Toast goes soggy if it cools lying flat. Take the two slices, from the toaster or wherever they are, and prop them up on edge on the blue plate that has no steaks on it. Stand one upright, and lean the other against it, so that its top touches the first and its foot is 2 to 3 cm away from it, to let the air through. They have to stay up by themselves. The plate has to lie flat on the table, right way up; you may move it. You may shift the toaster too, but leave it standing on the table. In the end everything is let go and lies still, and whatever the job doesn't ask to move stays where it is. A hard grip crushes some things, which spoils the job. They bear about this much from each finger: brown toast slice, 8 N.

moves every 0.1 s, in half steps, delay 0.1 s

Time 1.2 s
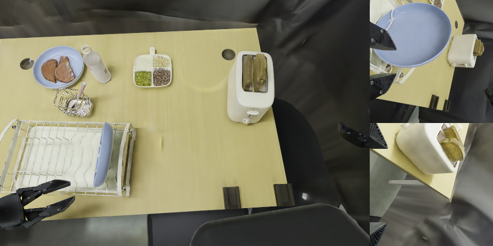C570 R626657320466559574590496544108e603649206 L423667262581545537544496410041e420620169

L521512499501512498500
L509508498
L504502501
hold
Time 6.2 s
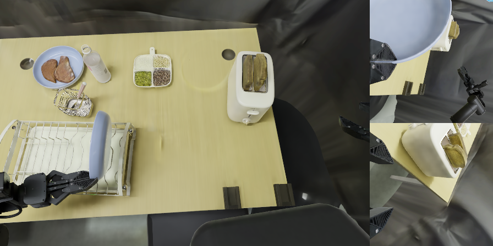C570 R625653320466561572582483554066e608647205 L441658271593527524528488405004e406611180

R474470505508464456472 L508426570501524502497
R464472509508462456485 L522426579503530505497
R460474512508464456495 L532434579501534504497
R451476514510464457500 L536454559502528507497
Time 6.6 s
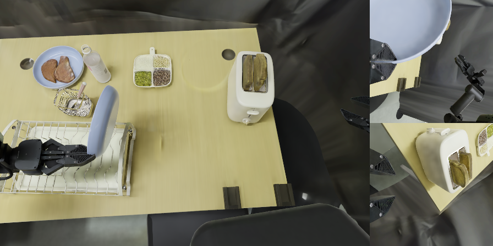C570 R619647322468567567557457570035e618641202 L444644285596528507510489401004e397605197

R446478515510462457500 L531476539504522507497
R441480517508462456500 L534490526503518505497e491470564
R441482519508462456500 L534494526502516507497e503512544
R434484522508462456500 L555506525507520512497
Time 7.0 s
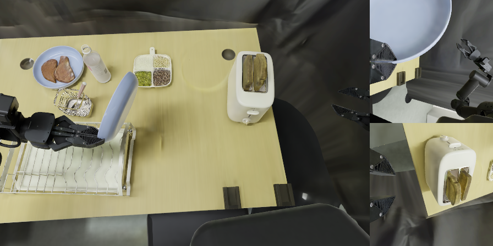C570 R608642325472572564522440577035e628634205 L450639292594532491495489401004e393597215

R434486523510462457500 L580514526510526515497
R429488526510462457500 L599530518515528521497
R433492527510462457500 L605548512520526526497
R430494529510462457500 L601568500523522531497
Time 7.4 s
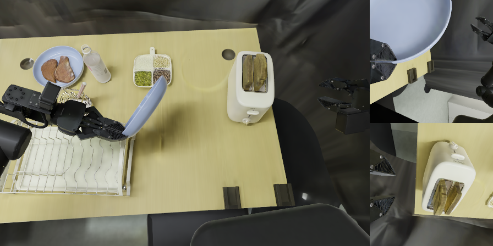C570 R595639330479575562482434573035e638625214 L465646296586547479479494402004e397609223

R432498529510462457500 L595578493524520533497
R434502530508462456500 L584586488527518536497
R440504531508462455500 L576590487533516538497
R446506533510462455500 L561588490533512540497
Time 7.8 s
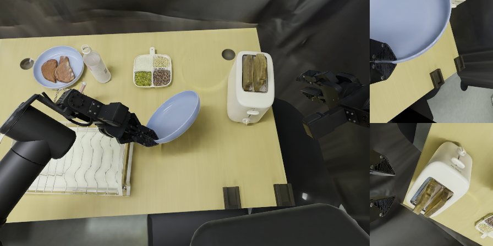C570 R582640336486577562445442559035e645613229 L482664295566572481467506406004e402616229

R447508533511464458500 L553582489533510540497
R451514534509464459500 L541572494532508536497
R451516536509464459500 L535566495530508533497
R458518540511464459500 L523558498527504530497e529538506
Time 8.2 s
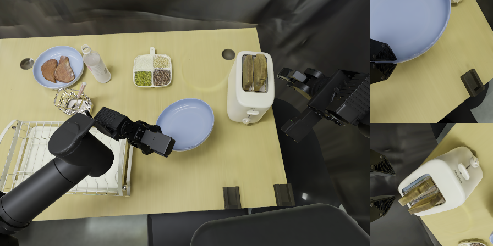C570 R572644342493576565416461537035e643610244 L489681296541591498459517410004e405621232

R461524537511464459500 L521550497524504525497e532540504
R475526533508468463500 L515542498519504522497
R478526527506470469500 L512538495516502519497
R489522524507478475500 L508526500513502514497
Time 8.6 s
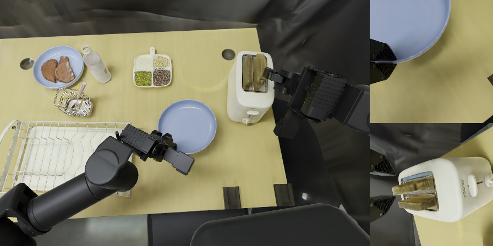C570 R566649348498573569402486512035e636613255 L490691297523596514453524415004e410627233

R493520519506482479500 L508520500509502511497
R495514511502488486500 L505514503508500508497
R496508507500494492500 L504510501505500505497
R497502505 L504504501
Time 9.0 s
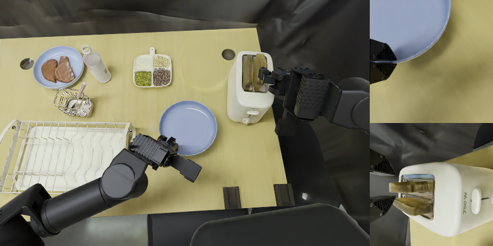C570 R565653351500571571400499501035e634613258 L491694297515597520451525417004e413630233

L503500503
L503498505
L503498505
L503498503
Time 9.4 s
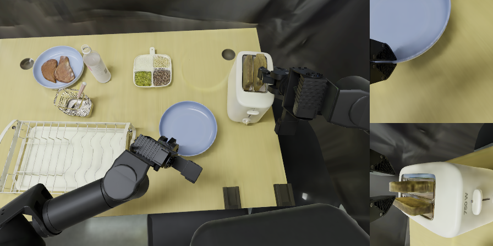C570 R565653352500571571400500501035e633613259 L491695297515597521450525417004e414630233

hold
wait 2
L500510500
L500520500
L501530498
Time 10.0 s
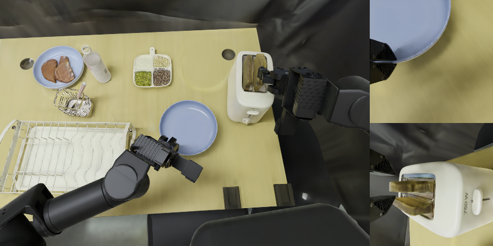C570 R565653352500571571400500500035e633613259 L491696297515597521451526417004e414631234

L501536496
L502536494
L502534494
L503528495
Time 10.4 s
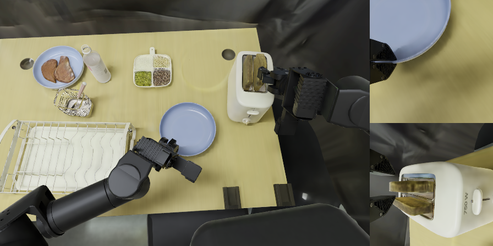C570 R565653352500571571400500500035e633613259 L491702298515597522451526417004e415632233

L502524494
L502518494
L502514494
L503508497
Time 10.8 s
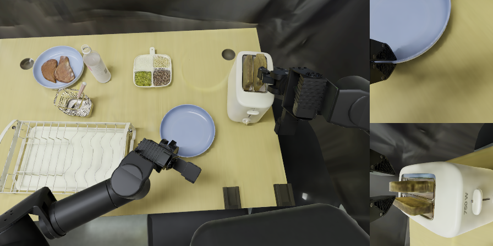C570 R565653352500571571400500500035e633613259 L491706298514597522451526417004e415633232

L503506497
L503504497500502500527
L503504495500502500527
L503502495500502500522
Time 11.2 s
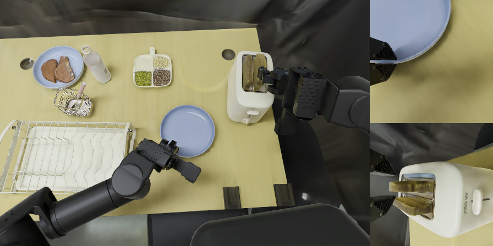C570 R565653352500571571400500500035e633613259 L491707298514597522451526417014e416633232

L503502495498502499508
L503502495
L503502497
hold
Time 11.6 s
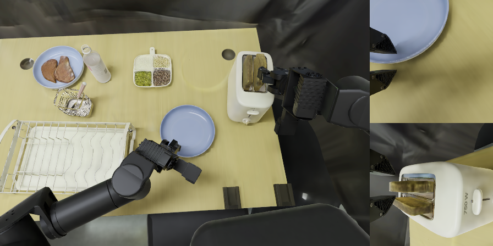C570 R565653352500571571400500500035e633613259 L491707297515597521450526417029e416633232

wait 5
R502510507 L497488497
R504518516500498500500 L495476495
R502528523 L490450491507498496500
R503532528 L484434490512498493500
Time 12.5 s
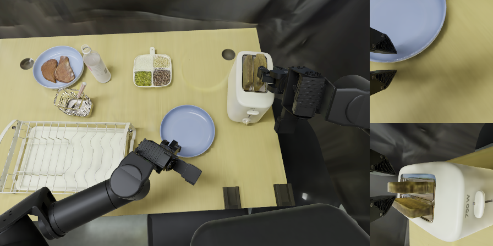C570 R565655354500571571400500500035e633614259 L491703296516596521450526417029e413631231

R501530525500498500495 L470420480523500485500
R502528523500498500495 L457412474531498477500
R499522518500500500495 L445428466526498480500
R498516514499500502495 L445444466521500485500
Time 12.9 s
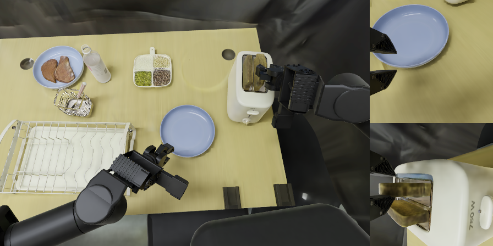C570 R566661359499570571400500499031e631616261 L486687293528588538455547424029e401616221

R497510510499500502495 L448456471517500490500
R502506509500500500495 L450462472515500492500
R499504504500500500495 L457470474512500493500
R500500500500500500495 L456478478510502494500
